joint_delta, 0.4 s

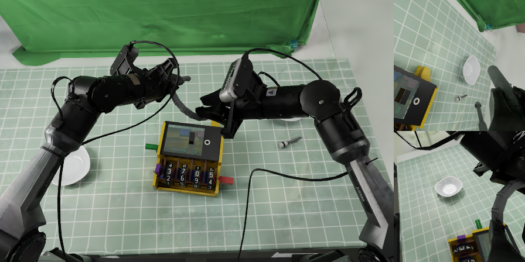R joints 18 85 -85 55 63 -60, 300 -18 354, 23 84 -49, 95 -31 -9, 27. L joints -25 90 -90 -22 47 -46, 390 49 315, 56 -55 -62, 25 -61 76, 14. Camera -1 -1 860, 44 0 -90, 0 -100 0

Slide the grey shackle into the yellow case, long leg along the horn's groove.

R531470486447482365500 L516469537443556341486
